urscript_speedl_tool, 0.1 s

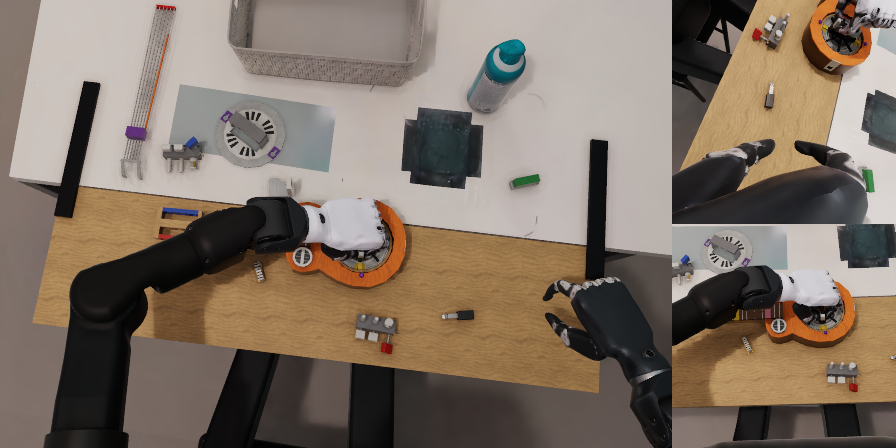R 310 865 55, -51 85 13, -18 -26 95, 18, tips -16 97 167, -15 141 177, -33 104 137, -39 104 115, -53 104 115. L 46 971 149, 10 87 -48, 99 -4 12, 14, tips 41 112 146, 41 157 144, 50 116 106, 63 116 91, 86 113 82. Camera 1038, 0 98 20, 100 0 0

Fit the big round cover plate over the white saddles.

speedl(in_tool([0.000, 0.000, 0.000, 0.00, 0.00, 0.00]), a=5) # right
rq_move(172) # right
set_thumb([0.000, 0.000, 0.000]) # right
set_index([0.000, 0.000, 0.000]) # right
set_middle([0.000, 0.000, 0.000]) # right
set_ring([0.000, 0.000, 0.000]) # right
set_little([0.000, 0.000, 0.000]) # right
speedl(in_tool([-0.007, 0.003, -0.039, 0.00, 0.00, 0.00]), a=5) # left
rq_move(172) # left
set_thumb([0.000, 0.000, 0.000]) # left
set_index([0.000, 0.000, 0.000]) # left
set_middle([0.000, 0.000, 0.000]) # left
set_ring([0.000, 0.000, 0.000]) # left
set_little([0.000, 0.000, 0.000]) # left
